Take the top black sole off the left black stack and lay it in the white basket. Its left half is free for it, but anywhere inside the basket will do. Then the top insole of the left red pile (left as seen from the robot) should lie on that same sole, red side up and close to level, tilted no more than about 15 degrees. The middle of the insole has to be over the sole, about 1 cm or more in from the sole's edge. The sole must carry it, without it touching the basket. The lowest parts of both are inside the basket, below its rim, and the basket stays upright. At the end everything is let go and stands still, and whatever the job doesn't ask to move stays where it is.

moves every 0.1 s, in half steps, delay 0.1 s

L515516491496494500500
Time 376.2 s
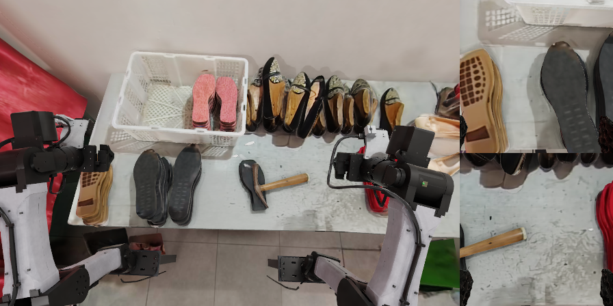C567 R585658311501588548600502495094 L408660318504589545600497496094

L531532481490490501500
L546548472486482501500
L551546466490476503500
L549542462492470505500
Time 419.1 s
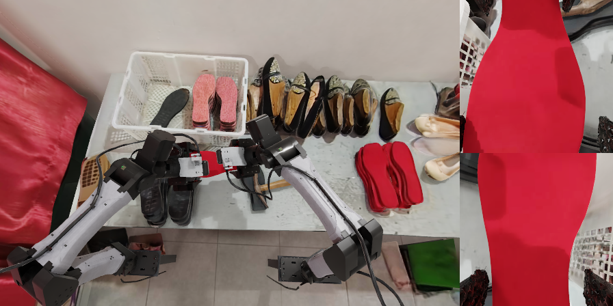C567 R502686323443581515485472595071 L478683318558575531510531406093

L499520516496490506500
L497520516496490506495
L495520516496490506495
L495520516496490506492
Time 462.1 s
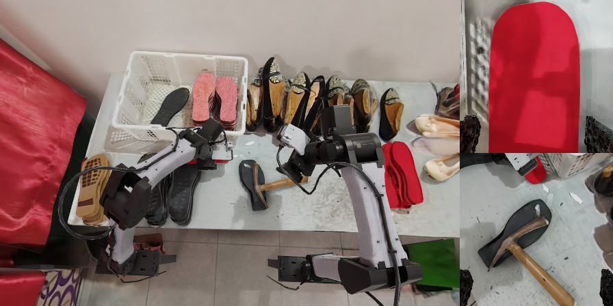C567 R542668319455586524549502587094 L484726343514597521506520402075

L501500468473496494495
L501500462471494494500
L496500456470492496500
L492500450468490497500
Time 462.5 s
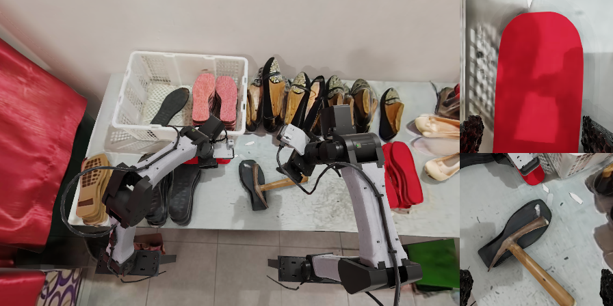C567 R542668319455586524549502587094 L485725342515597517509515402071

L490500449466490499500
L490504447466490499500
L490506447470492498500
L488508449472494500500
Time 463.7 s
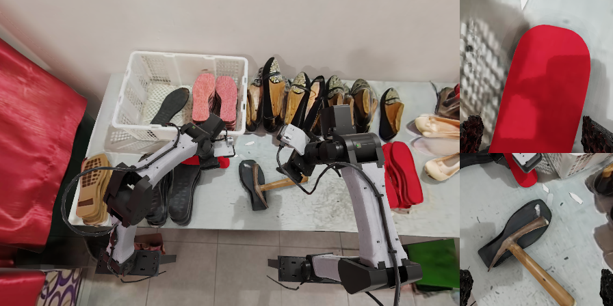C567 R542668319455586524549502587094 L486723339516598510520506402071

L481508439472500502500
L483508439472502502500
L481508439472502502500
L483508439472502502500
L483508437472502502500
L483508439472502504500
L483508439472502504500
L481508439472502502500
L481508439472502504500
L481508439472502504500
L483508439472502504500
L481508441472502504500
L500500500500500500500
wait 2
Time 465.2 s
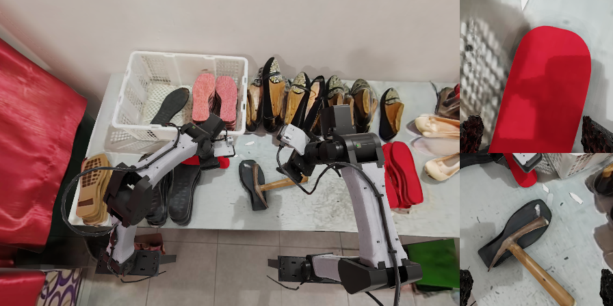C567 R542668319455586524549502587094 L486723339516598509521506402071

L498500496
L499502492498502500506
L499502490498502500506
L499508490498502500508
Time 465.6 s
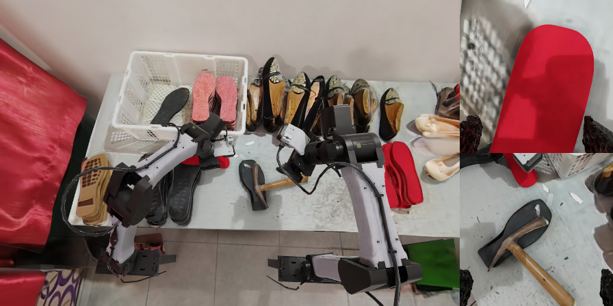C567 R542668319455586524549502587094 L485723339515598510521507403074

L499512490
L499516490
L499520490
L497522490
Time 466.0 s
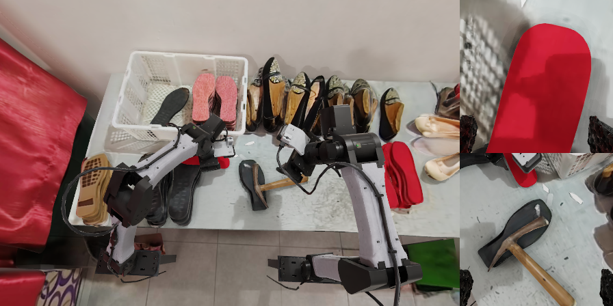C567 R542668319455586524549502587094 L485724339515598510521506403080

L497522488
L497518486
L497514482
L496512476
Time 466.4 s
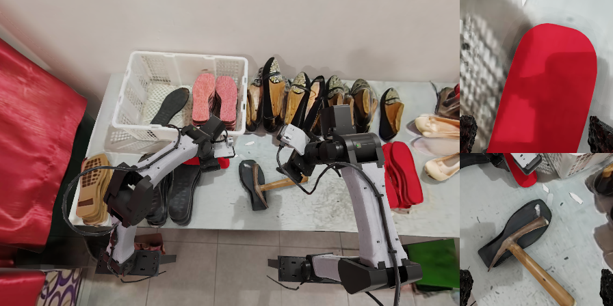C567 R542668319455586524549502587094 L485725339515598511521507403080

L496510472
L495506466494502498495
L493500462494502498495
L492496454492502499500
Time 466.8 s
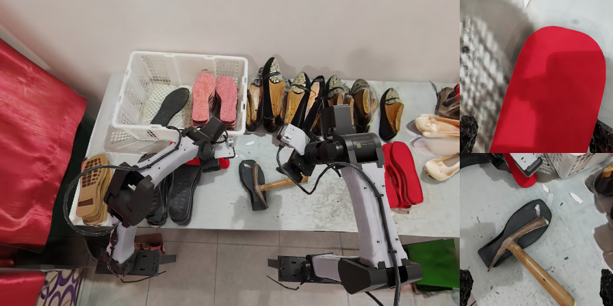C567 R542668319455586524549502587094 L486727340516598513522509403079

L492494448492502499500
L492494444490502501500
L491494441488502501500
L489494443488502503500
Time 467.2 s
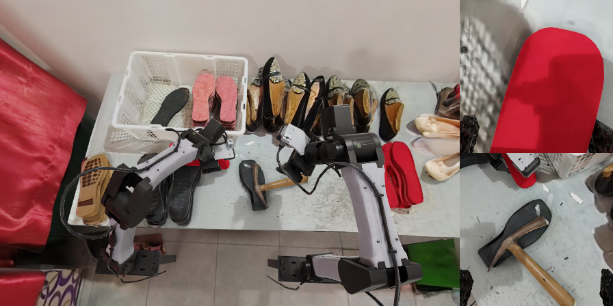C567 R542668319455586524549502587094 L486727338517598515522511403077

L487494443488502501500
L487492441488504501500
L487492443488504501500
L488494445486504501500
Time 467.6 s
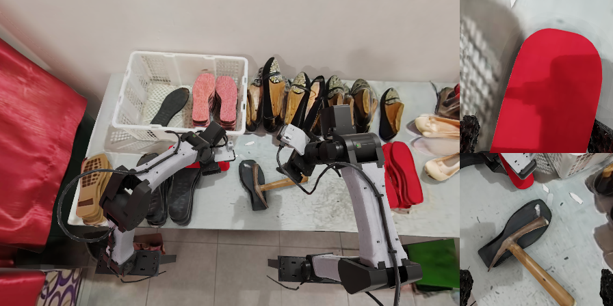C567 R542668319455586524549502587094 L486726337517597515522511403077

L488494449488504501500
L488494451488502501500
L488494451486502501500
L488494453486504503500
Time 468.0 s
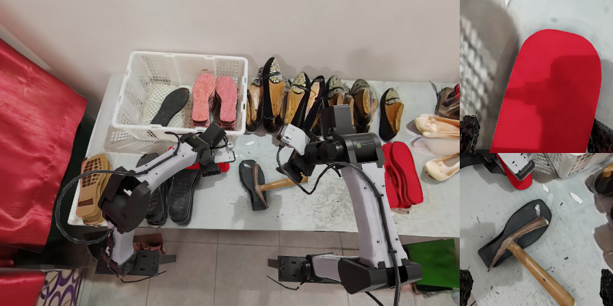C567 R542668319455586524549502587094 L486726336517597515522511403077

L486494453486504503500
L486494455486504503500
L488494455486504503500
L488494455486504503500
L488494455488504503500
L486494455488504503500
L486494455486504503500
L486494455486504503500
L488494455488504503500
L488494455488504503500
L488494455488504501500
L500500500500500500500
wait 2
L500500496
L499498492
L499498488
L499496484496504498500
L498494480496508496500
L496492478496510494500
L496492476493514493500
L496490476491518489505
L500488474489522487505
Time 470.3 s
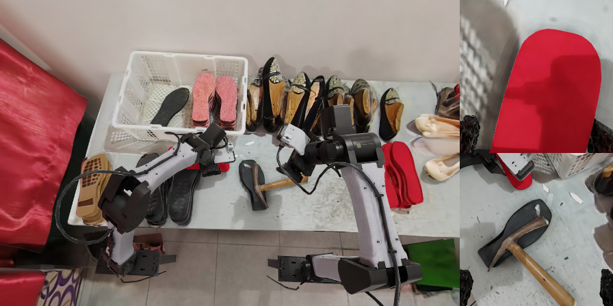C567 R542668319455586524549502587094 L486726336517597515521511403077

L498486476489524485505
L496486478489526483500
L496486478489526483500
L498486478489528483500
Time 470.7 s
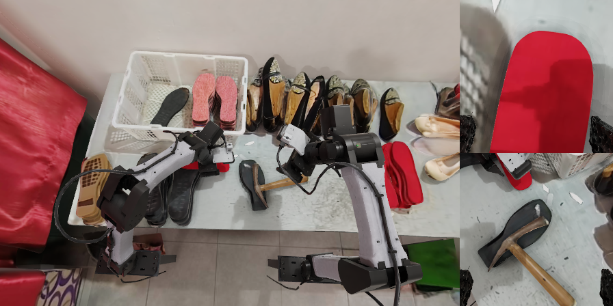C567 R542668319455586524549502587094 L486726335523597510515507401082

L498486478489528483500
L500486476487528483500
L500488478487526483500
L502488478487526483500
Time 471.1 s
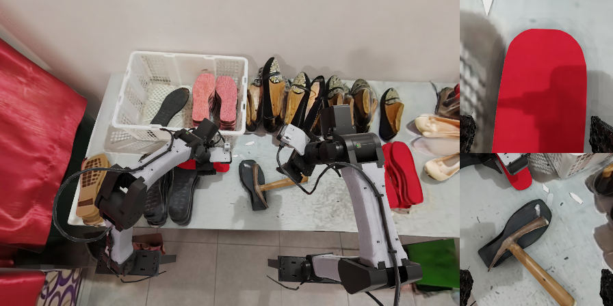C567 R542668319455586524549502587094 L486726335529596504505503400082

L505490482489526483500
L505492484487524483500
L505498484487522485500
L503502484487520487500
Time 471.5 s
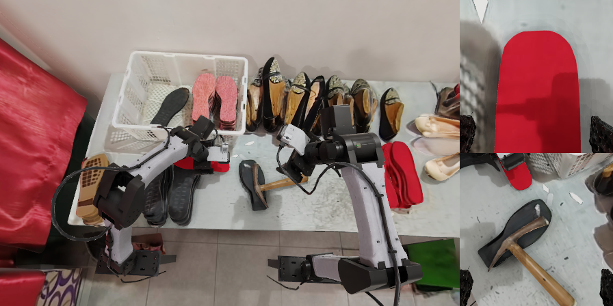C567 R542668319455586524549502587094 L486724335533594501498501400082

L502504480487518489500
L502504480489514489500
L503500482489512491500
L503500482491510491500
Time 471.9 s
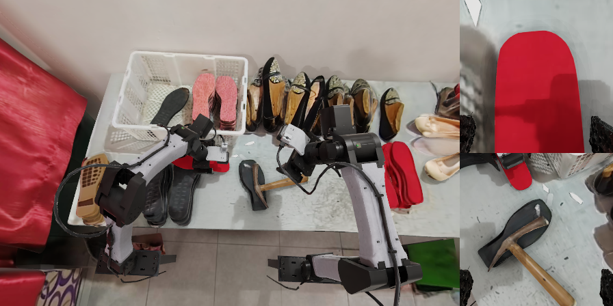C567 R542668319455586524549502587094 L486725335535593497494500400082

L501500484491508493500
L501500484491508493500
L501500484491508493500
L501500484491508493500
L501500484491506493500
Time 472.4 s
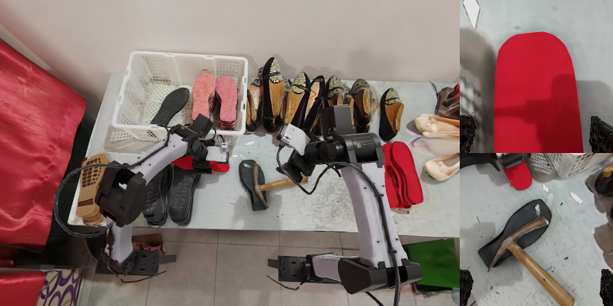C567 R542668319455586524549502587094 L486725335536593497492500400082

L501500484491506493500
L501500484491506493500
L501500484491506493500
L501500484491506493500
L501500484491506493500
L499502484492506495500
L499502486492504497500
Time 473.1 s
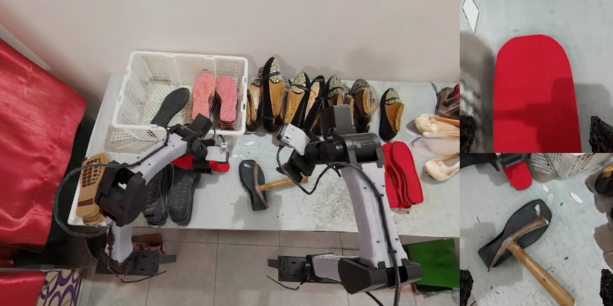C567 R542668319455586524549502587094 L486725334538592495491498400082

L499504488494504498500
L499504490
L497504492
L498504494
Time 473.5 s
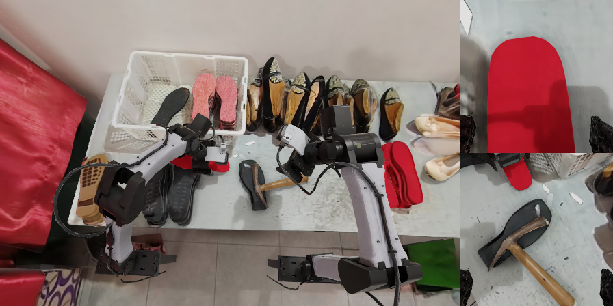C567 R542668319455586524549502587094 L486724333539592493490497401082

L498504494
L498504494
L498504494
L498504494
L498504496
L498504496
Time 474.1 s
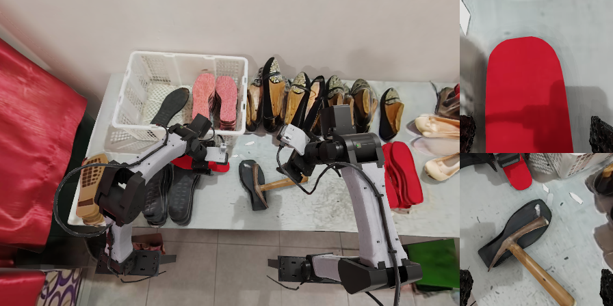C567 R542668319455586524549502587094 L486725333539592493489497401082

L498504498
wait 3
L498506500
L498506502500500502495
L498508502500500500495
L498504502500500500492
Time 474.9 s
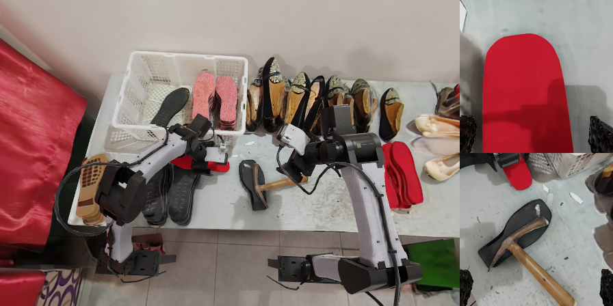C567 R542668319455586524549502587094 L486725333539592492489496401079

L500502504500500500492
L500502502500498500492
L502502502500498500492
L502500502500498500492
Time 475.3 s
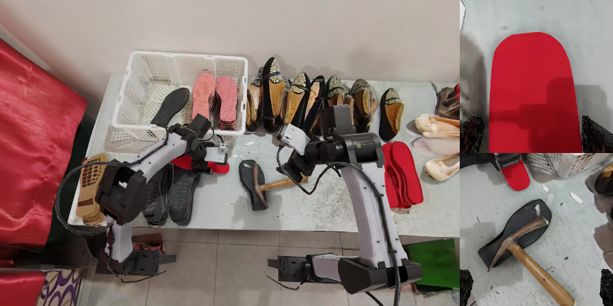C567 R542668319455586524549502587094 L486726333539592491489495401070

L502500502502498500495
L502500502502498500495
L502500502500498500506
hold
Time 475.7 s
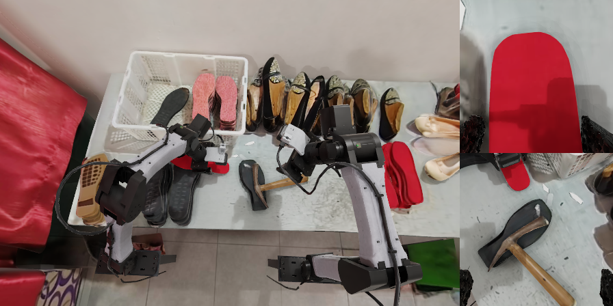C567 R542668319455586524549502587094 L486726333539592491489495401069

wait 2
L502498502
L502494500
L502478496
L501462492
L501440482502496494500
L502420476503494490500
L502400470505492482500
L499386466506490475500
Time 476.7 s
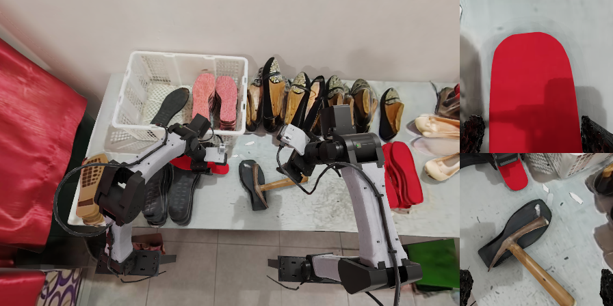C567 R542668319455586524549502587094 L485723332540591490490494401069

L497392466504488472500
L494406472504486470500
L492420477502484470500
L494422480503484468500
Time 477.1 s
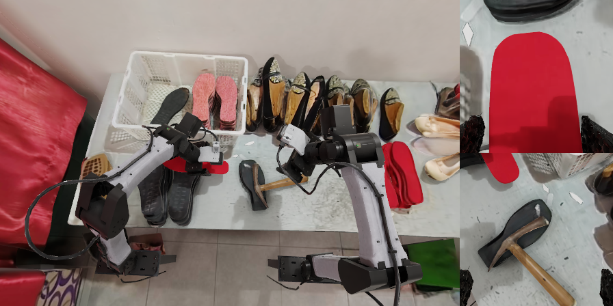C567 R542668319455586524549502587094 L483711326550586492495494400069

L501428492508486469500
L506432498512490473500
L510442503512492479500
L510452503511494483500
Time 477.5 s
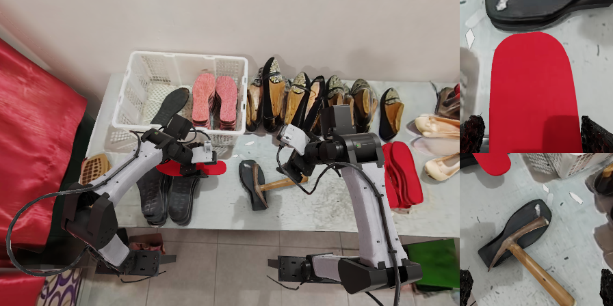C567 R542668319455586524549502587094 L482706324558581494499493400069

L508460501511496485500
L506466498511496487500
L506466498513496489500
L506462502513498489500
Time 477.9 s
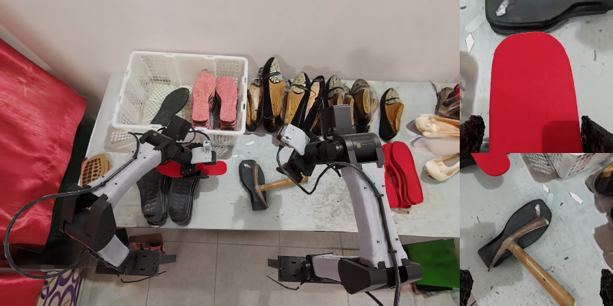C567 R542668319455586524549502587094 L483706323560580494500492400069

L508460505513498489500
L508460505513498491500
L506460506513498491500
L506460506513498491500
L506460506513498491500
L506460506513498491500
L506460506513498491500
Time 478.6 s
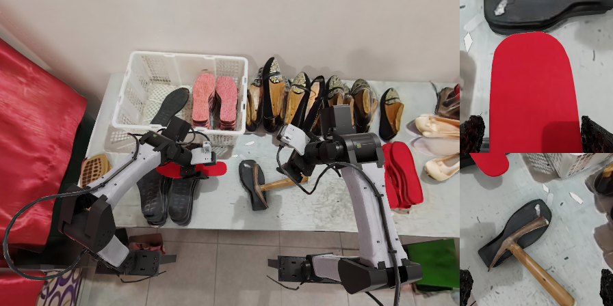C567 R542668319455586524549502587094 L483706323560580494501492400069

L506466506511498491500
L506478504507498493500
L504496502
L502504500
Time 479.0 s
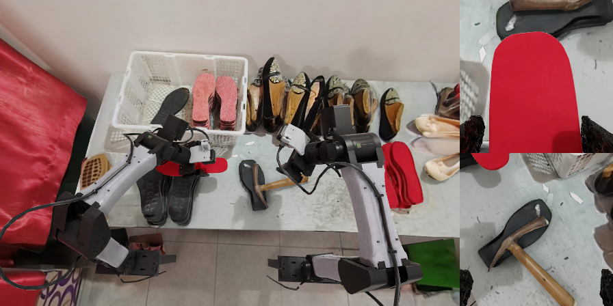C567 R542668319455586524549502587094 L483700324563577499501498400069

L502504498
L502504498
L502504498
L502504498
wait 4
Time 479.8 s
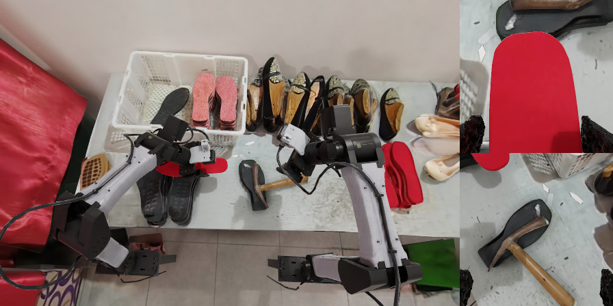C567 R542668319455586524549502587094 L483701324563577499502497400069

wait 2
L496488500
L494478500500498500500
L484444501500494500500
L474410502500490498500
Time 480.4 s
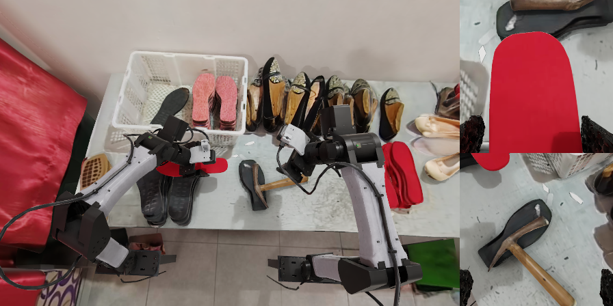C567 R542668319455586524549502587094 L483700323563577499502497400069

L463382511502486498500
L457372513502482498500
L448400524498478498500
L440432531492474499500
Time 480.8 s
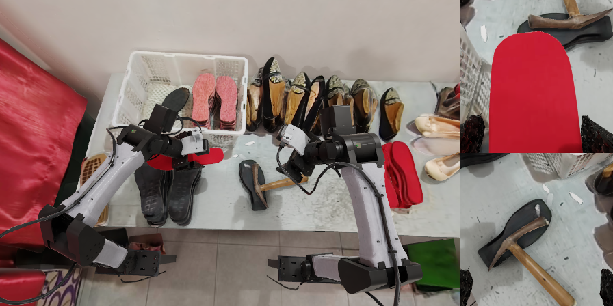C567 R542668319455586524549502587094 L479684327566575507509502400069

L444462533490474501500
L443472541490472501500
L446472550494472500500
L448474554494474500500
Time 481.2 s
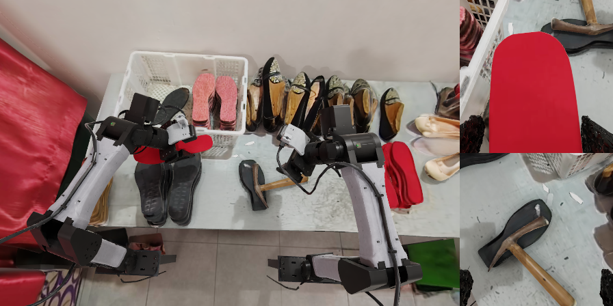C567 R542668319455586524549502587094 L470675334565574517524500403069

L447480562494472498500
L445490567492470499500
L451500562490472501500
L449500568490470501500
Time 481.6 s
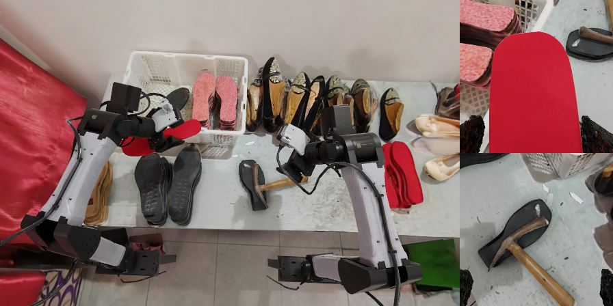C567 R542668319455586524549502587094 L462670342564572526536501407069

L448500574492470501500
L449502570494472500500
L448512578494470500500
L451518586496470500500
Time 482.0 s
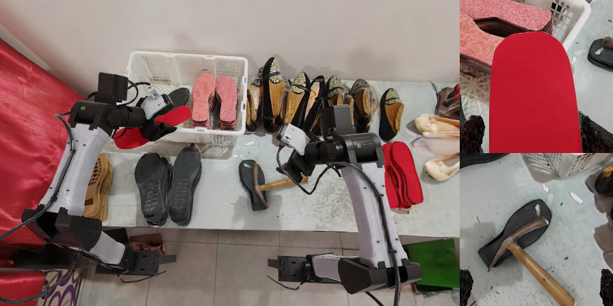C567 R542668319455586524549502587094 L455667351562570535550499413069

L457518586498472502500
L453518594502470502500
L450516600504468502500
L454512596506470504500
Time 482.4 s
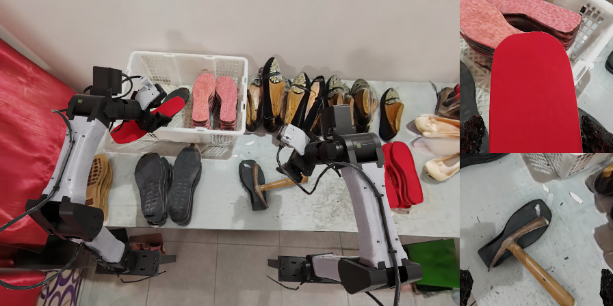C567 R542668319455586524549502587094 L450668361560569541560496420069

L448512602506468504500
L446514607506466504500
L450514598506470504500
L446516603506468504500
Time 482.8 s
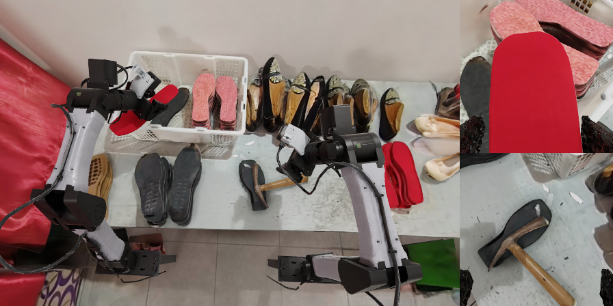C567 R542668319455586524549502587094 L445668370556568548568496427069

L444518605504466502500
L448514598506468504500
L452522602506466504500
L456526608506466502500
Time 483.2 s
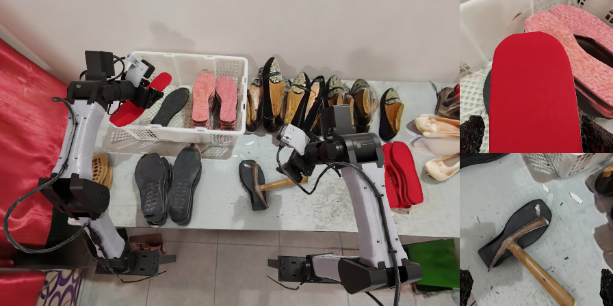C567 R542668319455586524549502587094 L439669383550566556577495437069

L463524593506472504500
L481534592506472504500
L495540589506474504500
L508542598510474503500
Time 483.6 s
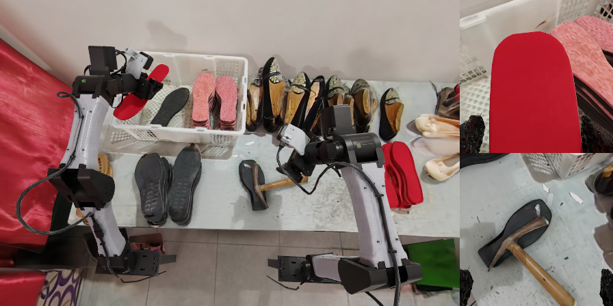C567 R542668319455586524549502587094 L437671392545565561583495444069

L516544595510476503500
L516542577508480503500
L509540563508484505500
L498536554509486507500
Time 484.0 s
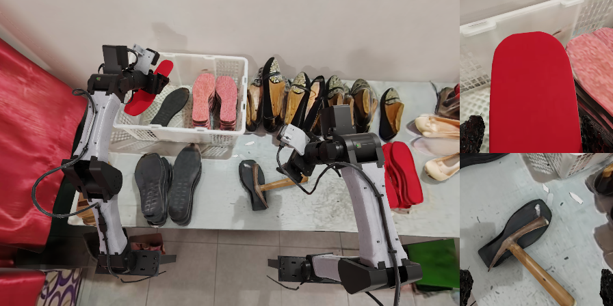C567 R542668319455586524549502587094 L441677401541564565587494451069

L494536553507488507500
L496544548505490508500
L500544544505492508500
L499542536503492508500
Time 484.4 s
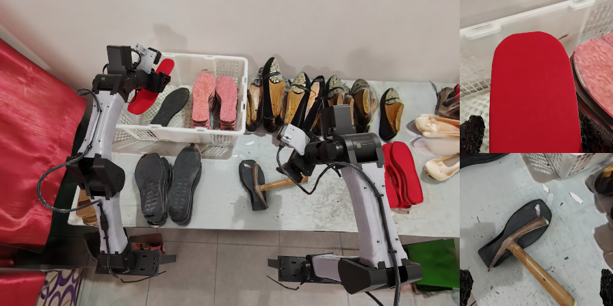C567 R542668319455586524549502587094 L441679404540563567588495453069

L499538536505492508500
L499544536503492508500
L499546534503492508500
L499550532501494508500
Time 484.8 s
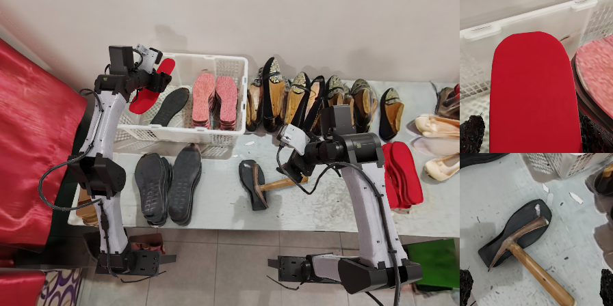C567 R542668319455586524549502587094 L441679405539563567588495453069

L496550530501494508500
L496550530499494508500
L496550528499494508500
L496546528499494508500
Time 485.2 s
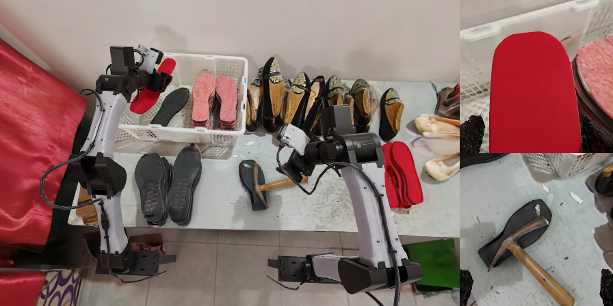C567 R542668319455586524549502587094 L441681405539563567588495453069

L496538526501494508500
L496532526503494508500
L496530524503494508500
L496530524503494508500
L496530524503494508500
L496530524503494508500
L496530524503494508500
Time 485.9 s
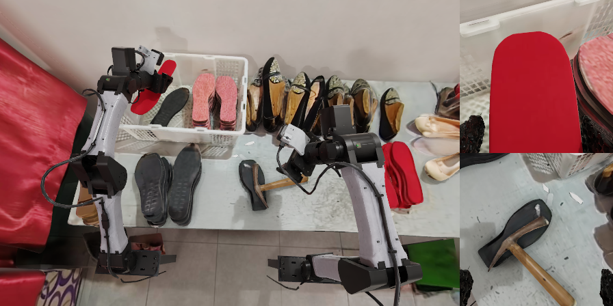C567 R542668319455586524549502587094 L441682406539563567588495453069

L496530522500494506500
L497526516500496506500
L497510510
L497490508
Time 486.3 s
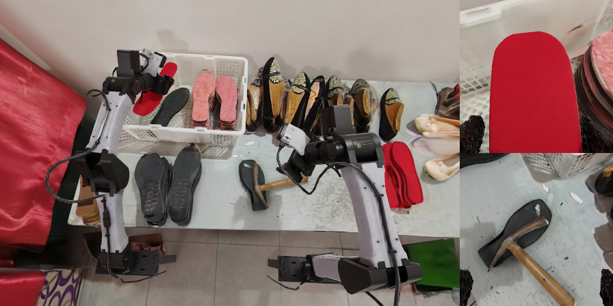C567 R542668319455586524549502587094 L441688408536565567589497455069

L498486506
L498486504
L498488504
L498486504
L500488504
L500488504
L498488504
L500488504
L500498504
L500508506500500502500
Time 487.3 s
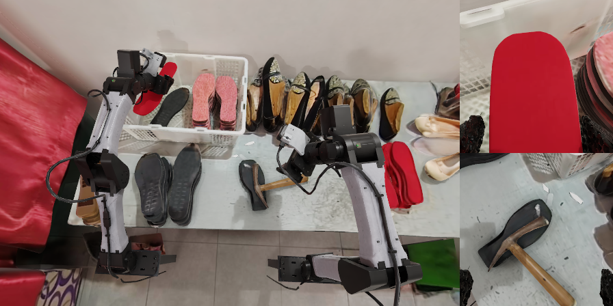C567 R542668319455586524549502587094 L441687408535565568590498455069

L503538508496500504500
L505570510490500505500
L503566510492500505500
L503580508491500507500
